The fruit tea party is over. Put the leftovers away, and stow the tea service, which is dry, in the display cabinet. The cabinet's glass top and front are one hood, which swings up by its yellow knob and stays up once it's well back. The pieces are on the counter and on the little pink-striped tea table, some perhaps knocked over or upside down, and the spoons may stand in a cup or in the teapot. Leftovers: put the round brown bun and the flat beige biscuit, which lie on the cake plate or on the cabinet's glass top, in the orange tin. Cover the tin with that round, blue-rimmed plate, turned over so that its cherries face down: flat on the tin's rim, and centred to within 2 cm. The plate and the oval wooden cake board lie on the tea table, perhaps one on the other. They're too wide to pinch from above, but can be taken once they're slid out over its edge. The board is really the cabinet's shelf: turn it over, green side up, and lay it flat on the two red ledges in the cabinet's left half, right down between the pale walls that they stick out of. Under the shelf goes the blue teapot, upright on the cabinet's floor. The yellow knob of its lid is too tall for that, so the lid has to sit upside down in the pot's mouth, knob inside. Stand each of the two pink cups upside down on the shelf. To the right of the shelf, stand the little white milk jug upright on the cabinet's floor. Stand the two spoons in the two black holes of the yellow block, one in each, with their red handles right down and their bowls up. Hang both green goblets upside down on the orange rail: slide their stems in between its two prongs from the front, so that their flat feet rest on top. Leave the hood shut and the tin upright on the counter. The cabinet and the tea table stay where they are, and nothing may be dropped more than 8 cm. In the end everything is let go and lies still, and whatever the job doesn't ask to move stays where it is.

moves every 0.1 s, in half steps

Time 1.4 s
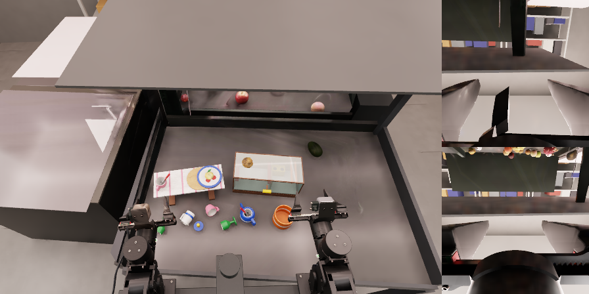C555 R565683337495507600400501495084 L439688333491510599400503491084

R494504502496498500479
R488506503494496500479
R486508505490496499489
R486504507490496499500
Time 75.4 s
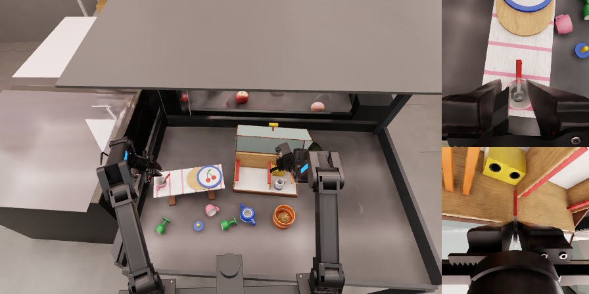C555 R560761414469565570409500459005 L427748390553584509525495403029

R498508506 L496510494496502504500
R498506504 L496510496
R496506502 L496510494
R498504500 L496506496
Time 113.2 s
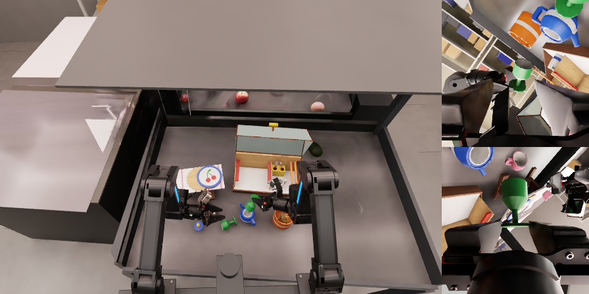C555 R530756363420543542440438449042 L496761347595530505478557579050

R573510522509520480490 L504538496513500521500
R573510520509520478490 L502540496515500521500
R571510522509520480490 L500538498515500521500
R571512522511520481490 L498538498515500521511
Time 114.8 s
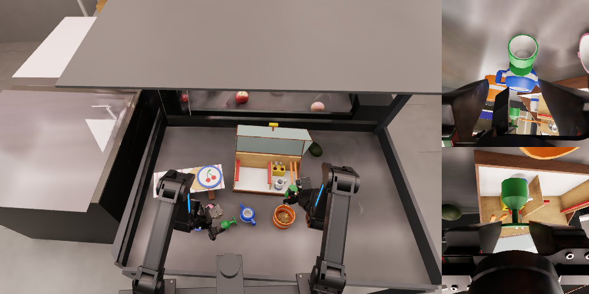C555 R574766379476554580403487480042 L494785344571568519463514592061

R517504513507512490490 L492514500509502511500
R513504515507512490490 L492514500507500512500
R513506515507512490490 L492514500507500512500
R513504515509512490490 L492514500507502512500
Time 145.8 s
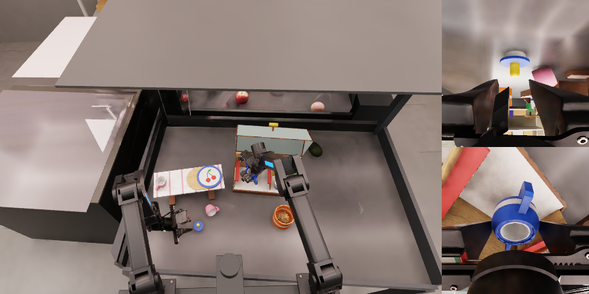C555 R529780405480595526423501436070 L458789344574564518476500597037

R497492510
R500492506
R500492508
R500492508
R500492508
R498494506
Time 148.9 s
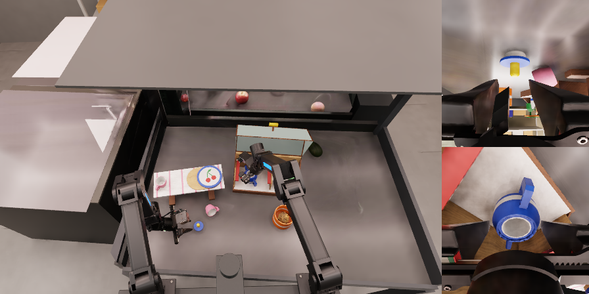C555 R528787407480595522423498436080 L458789344574564518476500597037

R502506494
R502504494
R502504496
R502504496
R500502496
hold
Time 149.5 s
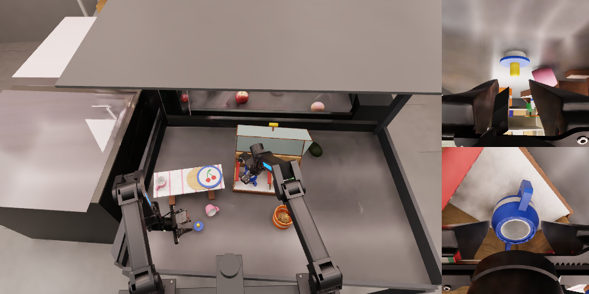C555 R528788406480596521423498436081 L458789344574564518476500597037

hold
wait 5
R500492502 L506504500
R502488500 L512510503500502500500
R504478498 L524518505500506500500
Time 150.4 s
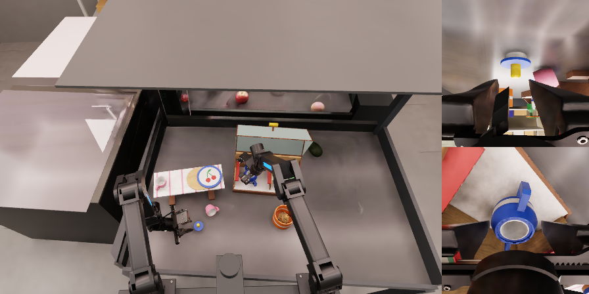C555 R528786405480596520423497436081 L460790344575564518477500597037

R506470496 L528522507500506500500
R510458493 L532524510
R513450491 L530526510500502500500
R514464467492498500500 L526522509
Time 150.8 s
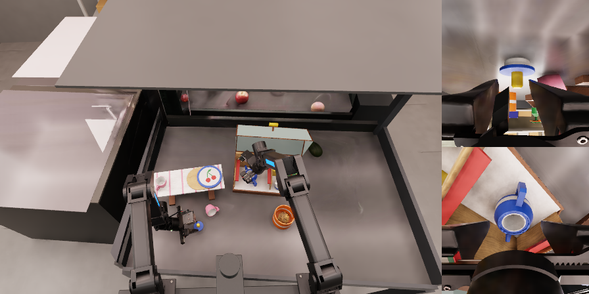C555 R530779403480596520422497437081 L465795345575564515480500598037

R515482441482498499500 L520516509
R511498446482498499500 L512510507
R511496443482496501500 L506504506
R511488435480496505500 L502502504
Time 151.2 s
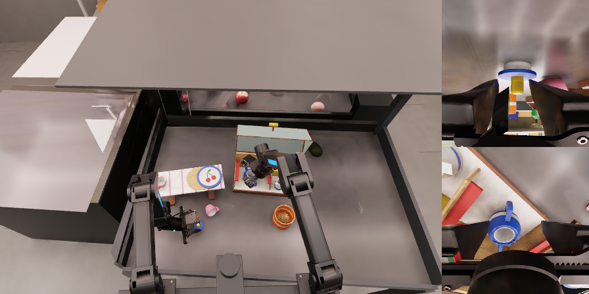C555 R532777392479597509423489438081 L467797345575564515480500598037

R511488448484496505500
R509482448484498507500
R507474436481496511500
R505476448485496509500
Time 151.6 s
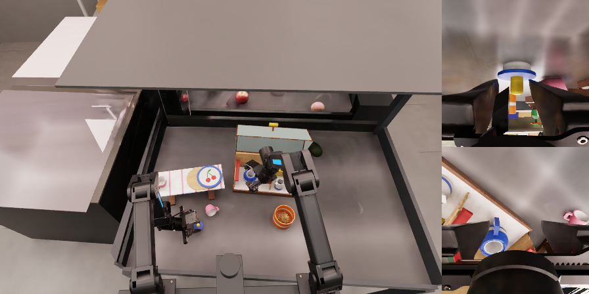C555 R534773382474597498424478439081 L467797345575564515480500598037

R504468454487498513500 L500500502500500500469
R503456448485498519500 L500500500500500500469
R500464462489498515500 L500500500500500500482
R498462470491498520500 L500500500500500500492
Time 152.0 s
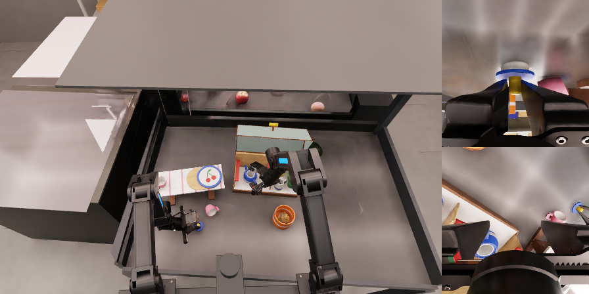C555 R534766374465593492426467441081 L467797346575564515480500598014

R494452466491498524500 L500500500500500500492
R492438470490502530500 L500500500500500500492
R491434478492504530500
R487434481492504530474 L500494500
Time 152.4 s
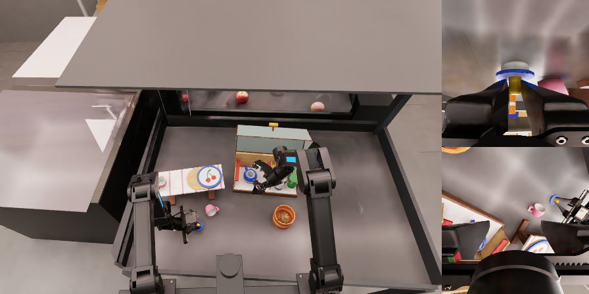C555 R533755370449585489432452445076 L468797346575564515480500598014

R485432483492504530474 L500486500
R481430489489508527484 L500472500
R478430491487510527500 L500460504
R476430497483512525500 L502464506516508503490
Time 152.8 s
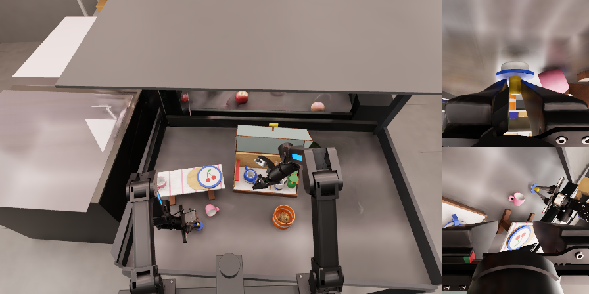C555 R530743369435575487438438452055 L467792345575565515480499598014

R474428503481514521500 L504472504532514508490
R468432504477514517500 L506474508542518510490
R466434506473514513500 L505472514546518510490
R462440506472514509500 L507468520546520508490
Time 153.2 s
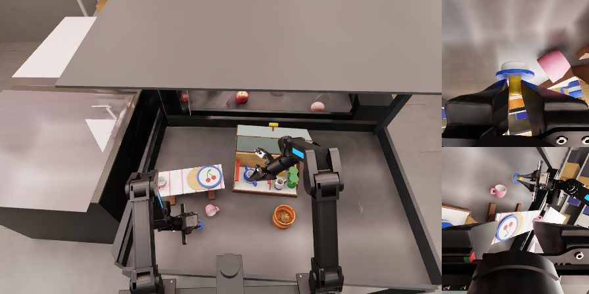C555 R524731371427566484441427467055 L468788345573565522491478597014

R460446506470516506500 L511466519546520508490
R458454508472516503500 L515464519546520510490
R455458510472514499500 L517462521546518510490
R460470506476510497500 L517458523546518510490
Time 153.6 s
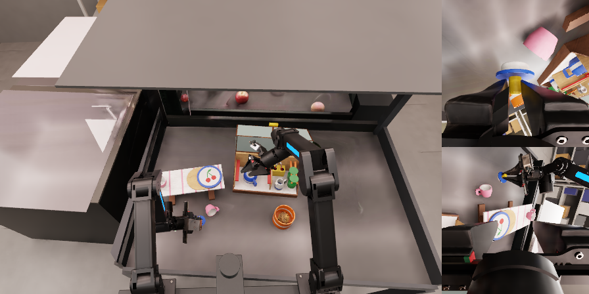C555 R516722374425563481439422483055 L471782347572562530504453588014

R466480502480508497500 L519456523546518508490
R480492499488506497500 L521456523546518508490
R490498499494504500500 L523456523546518510490
L525452525546518510490
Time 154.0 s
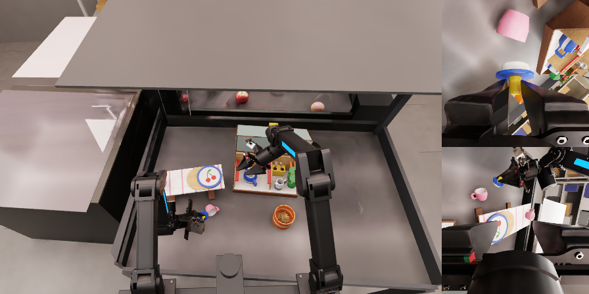C555 R513721374425563480438422491055 L475775350573558537516433572014

L525450525546518510490
L525450525544518510490
L527450525544518510490
L529448526544518508490
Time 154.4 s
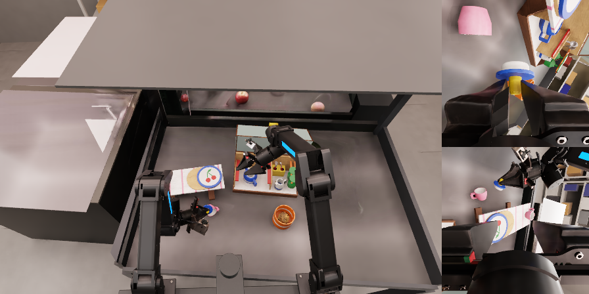C555 R512721374425563480438422491055 L480767354574552543528419551014

L529448524546518508490
L529446524546518510490
L531446526546518510490
L531444526544518510490
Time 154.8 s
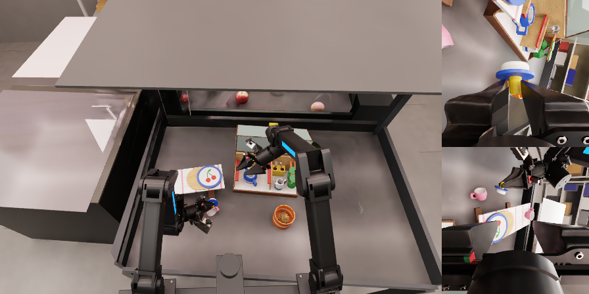C555 R512721374425562480438422491055 L486759357576545546538411524014

L531446524544516510490
L531446524544516510490
L531446524544516510490
L529446524544516508490
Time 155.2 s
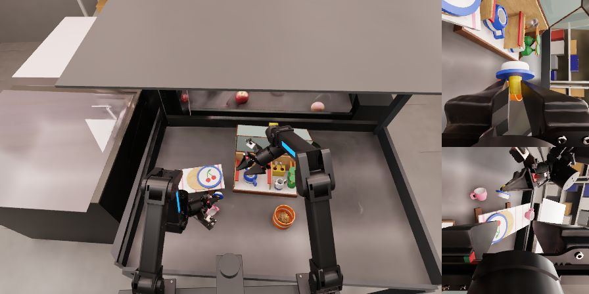C555 R512721374425562480438422491055 L492750361579538548544410498014

L531444524546518508490
L531444524546518510490
L531444522546518510490
L531446520544518508490
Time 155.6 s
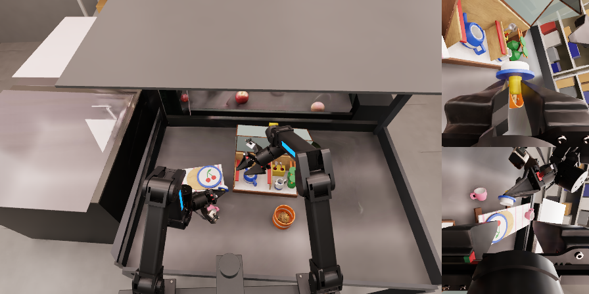C555 R512721374425562480438422491055 L498742365582531548548417471014

L527450517542516508490
L519460513532512506490
L515466511528510505490
L515468511524510503490
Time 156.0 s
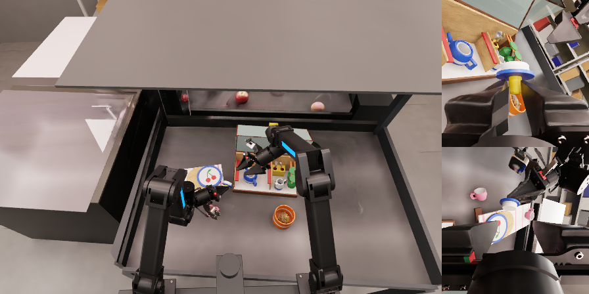C555 R512721374425562480438422491055 L501737367584526547549426454014

L515470511524510503490
L512474509520508503490
L508480506516506503490
L510478507514506503490
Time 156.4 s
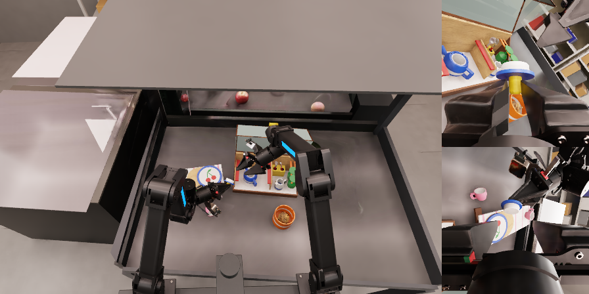C555 R512721374425562480438422491055 L503734368586524546548431445014

L510478507516506503490
L512476507518508501490
L510480505516508501490
L506482504512504501490
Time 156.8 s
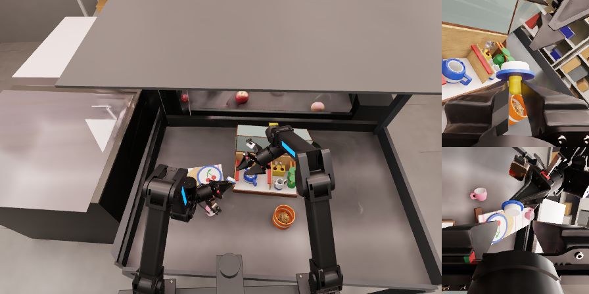C555 R512721374425562480438422491055 L504732368587522544547436439014

L504486502508502500490
L502488504
L502490504
L502490504
L502490504
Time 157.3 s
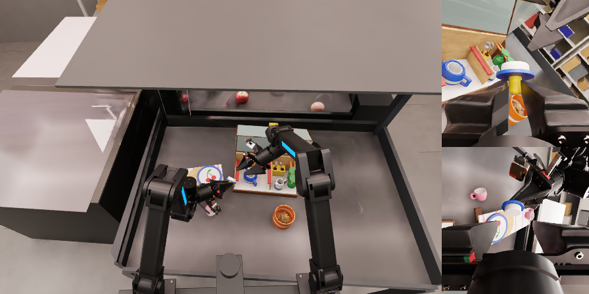C555 R512721374425562480438422491055 L505731368587521544547437438014

L502490504
L500494502
L500496502
hold
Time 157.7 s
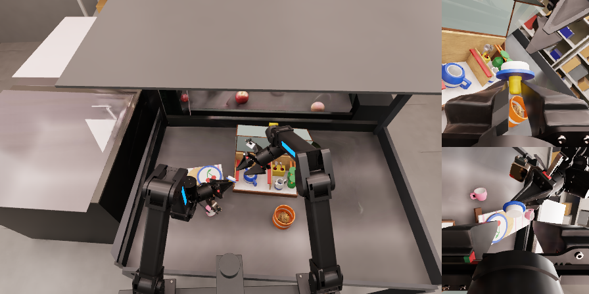C555 R512721374425562480438422491055 L505730369587521544546438437014

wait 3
R492508496
R482514493498500500500
R476518495498500500500
R474518497496500502500
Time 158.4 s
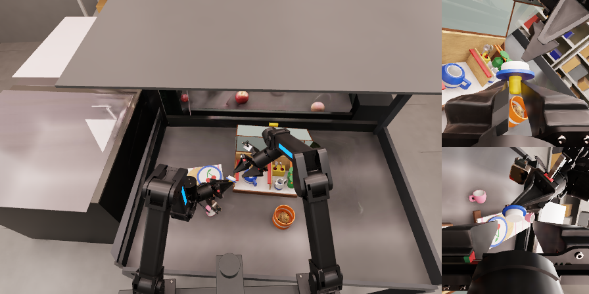C555 R509723372425562478438422492055 L505730369587520544546438437014

R484514499
R488512499
R486508501
R484510499
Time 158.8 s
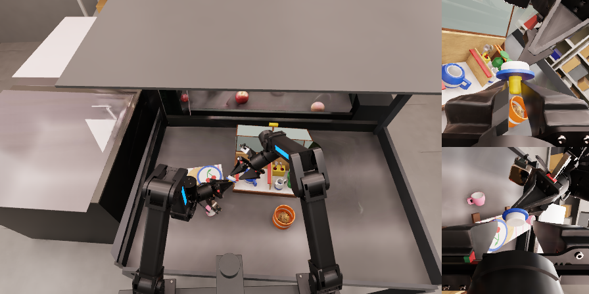C555 R507726371424561477438422493055 L505730369587520544546438437014

R488506499
R490506501
R488508501
R486510499
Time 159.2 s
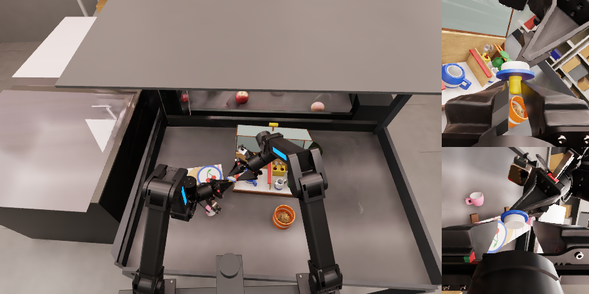C555 R504728371424561477438422492055 L505730369587520544546438437014

R488510499
R494506502
hold
R500500502500502500465
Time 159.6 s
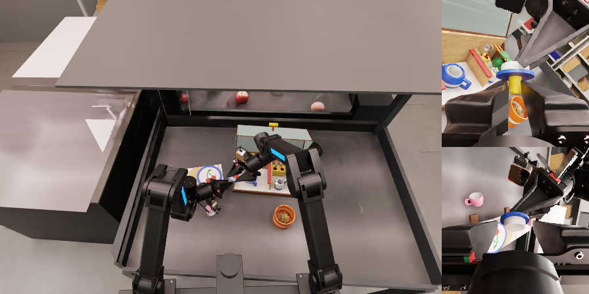C555 R503729370425562477438422493050 L505730369587520544546438437014

R500500502500502500465
R500498502500502502476
R500498502500500500476
R500496502500500500476
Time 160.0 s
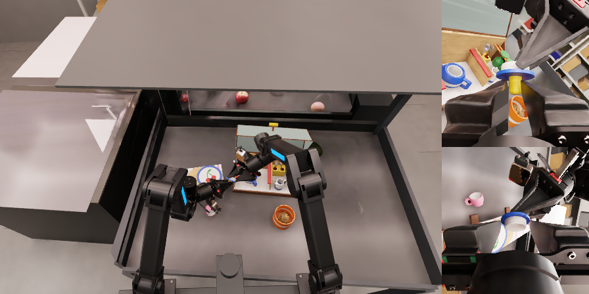C555 R503729370424561478438422493045 L505730369587521544546438437014

hold
hold
hold
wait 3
L500500498500500500514
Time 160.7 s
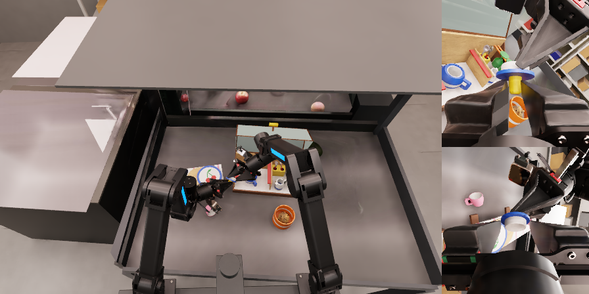C555 R503729371424562478438422493045 L505730369587520544546438437015

L500502498500500500511
L500502498500500500507
hold
L500504498
L500504498
L490502495
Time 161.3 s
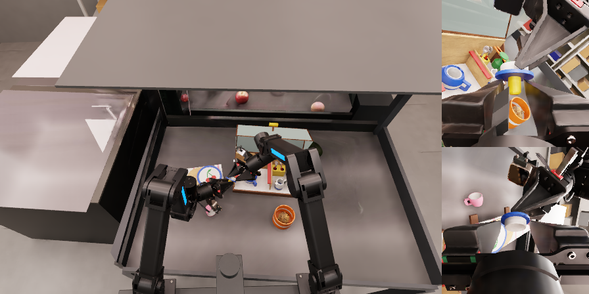C555 R503728371424561478438421493045 L505730369587520544546438437024

L480500493
R506510506508498498490 L467494486
R513520515516496497490 L459488482
R523536523528492493490 L459488482498498500500
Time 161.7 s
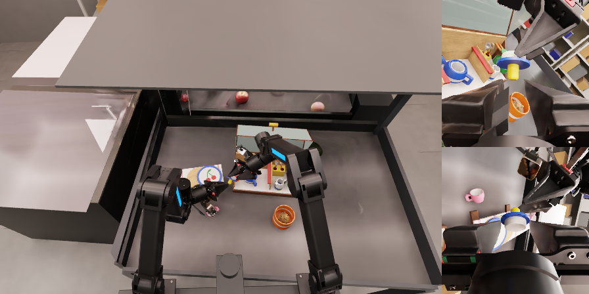C555 R504730372425563480438422488045 L498729366587521545547437438024

R531546526537488490490 L465488484496498500500
R533554526541486488490 L476494491482492495500
R535554526543486490490 L482500495470486490500
R535556526543486490490 L484502503463482488540
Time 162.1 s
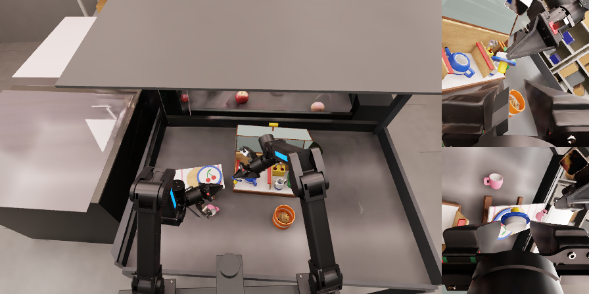C555 R510738377429570491436431466045 L494728364585523547548429448031

R537554526543484488490 L483504509460480490540
R537554526545484488490 L481508513458478490540
R537554526545484488490 L481512515457478488527
R537556528545486490490 L481514519459478488514
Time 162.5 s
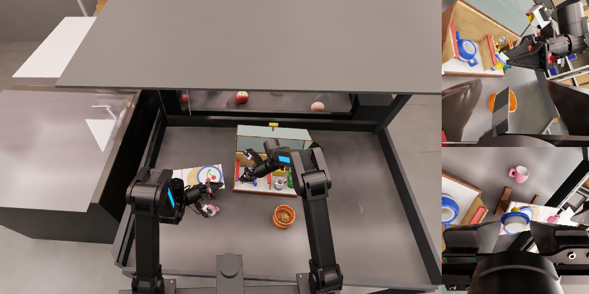C555 R517748381434575503437446444045 L491729366581529551547416473081

R536554530547486490490 L483514523459478488500
R534550532547484488490 L483514527461478488500
R532548536547484488490 L483516527459480488500
R528546540545486488490 L482518529458480490500
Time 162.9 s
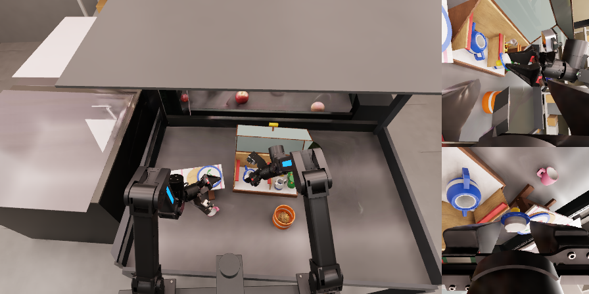C555 R523757386437576518440467427045 L489732370577537553543410500083

R526544541545486488490 L482520529460480490500
R522540547545486490490 L482522529461478488500
R519538549545486490490 L484522531461478488500
R515534557543486490490 L484526533459480488500
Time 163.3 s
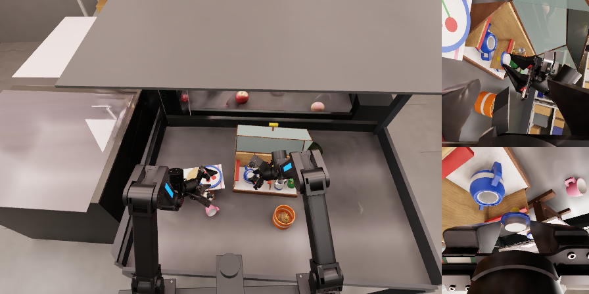C555 R527765394439573531446490417045 L486735377573543553536410525083

R511528563543486490490 L484528531459480488500
R507520556536490492490 L484530531456480490500
R504516544528492491490 L482532531456478490500
R502510530518494495490 L482532531457478488500
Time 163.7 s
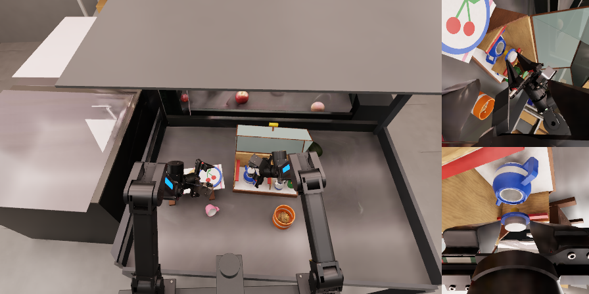C555 R528769403439568541451509413045 L483740383570551550526417549083

R501506518512496497490 L484534529457478488500
R502504508506500498490 L486532531459480488500
R500502504 L488530531459480488500
L486532529457478488500
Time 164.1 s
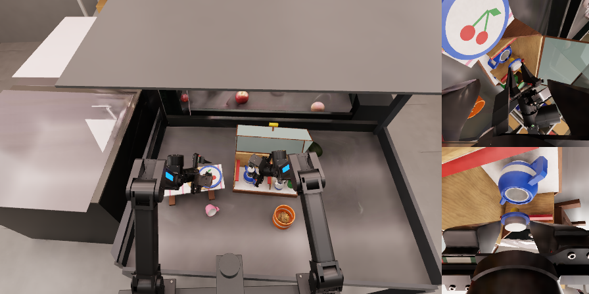C555 R528769405439567543452512413045 L481745390568558546513430570083

L487532527456478490500
L487532527456478490500
L489532525457480488500
L489532521457480488500
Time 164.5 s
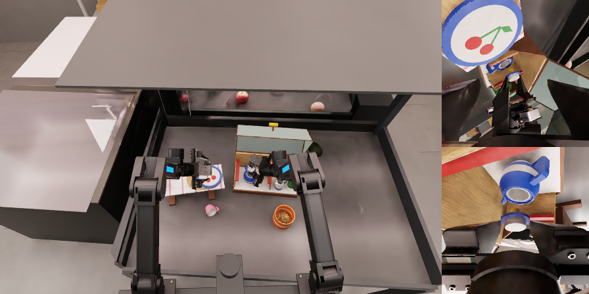C555 R528769405440567544452514413045 L479750396566564539499449586083

L491532520457480488500
L493530518457480486500
L495528514457480486500
L498518504470486490500
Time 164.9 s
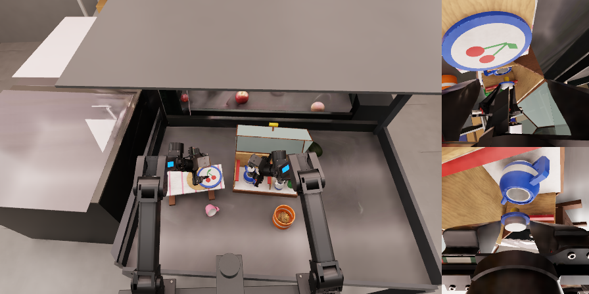C555 R528770405440567544452514413045 L477755400565569532485471594083

L498516502470486490500
L500516508471486488500
L500516506472488491500
L500516500472488491500
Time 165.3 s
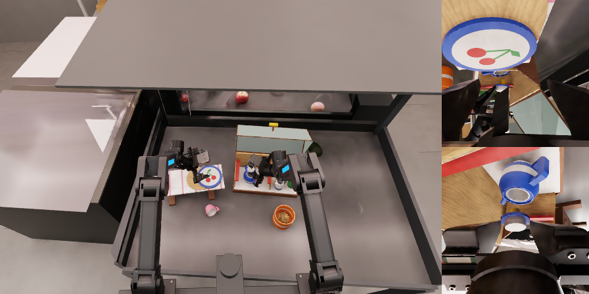C555 R528770405440567544452514413045 L477757401566571526476486596083

L500514500472486491500
L500514500475488489500
L500514498475488489500
L500512498474488491500
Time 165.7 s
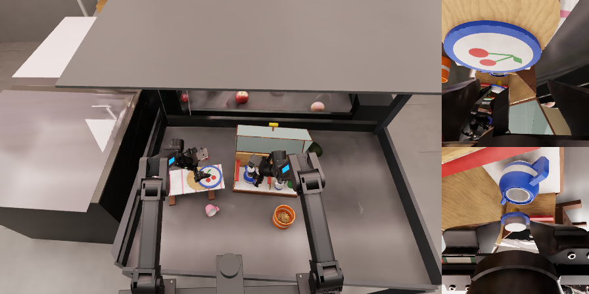C555 R528770405440567544452514413045 L477760402567571521469501595083

L500508498478490493500
L502506496484494493500
L502504496490498493500
L502502496494500496500
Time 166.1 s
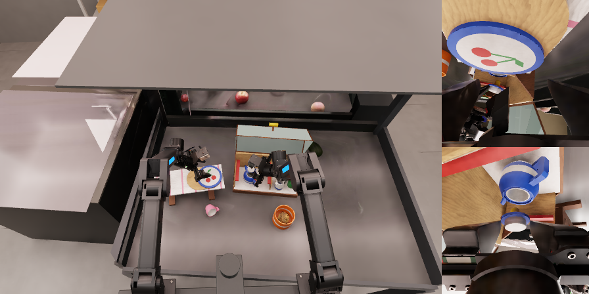C555 R528770405440567544452514413045 L477761402568571518465509593083

hold
hold
hold
hold
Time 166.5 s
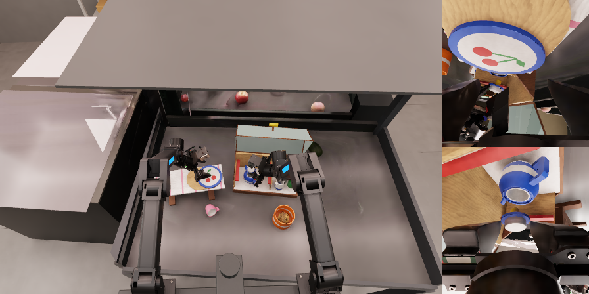C555 R528770405440567544452514413045 L477761402568571517465510593083

hold
hold
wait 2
R500506500
R500510500
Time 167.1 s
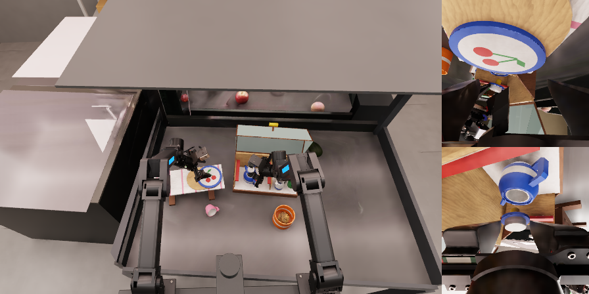C555 R528771405440567543452513413045 L477761402569571517466511593083

R502514500
R502512504
R502510506
R502510504
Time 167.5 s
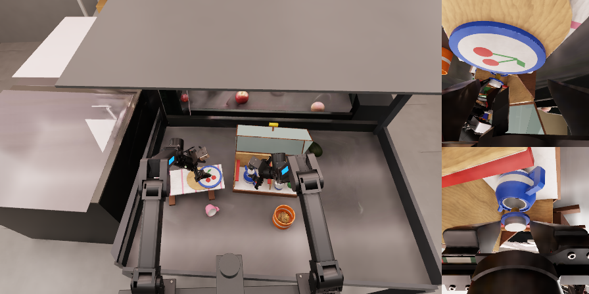C555 R528774404440568543452513413045 L477761402569571517466511593083

R502510504
R502512506
R497514512
R493516516502500498490
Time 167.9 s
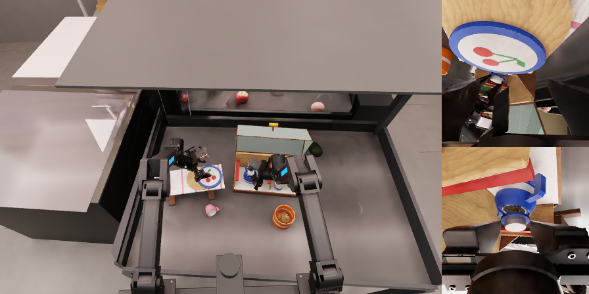C555 R528777405440567543452513413045 L477761402569571517466511593083

R495516510
R498514504
R504508498
R506502494
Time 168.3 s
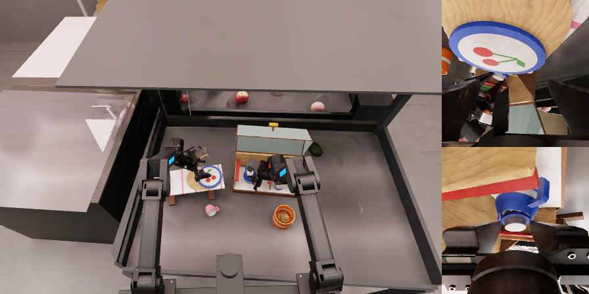C555 R528779406440567544452514413045 L477761402569571517466511593083

R506502492
R509502488
R505504490494500500490
R502504492490500497490
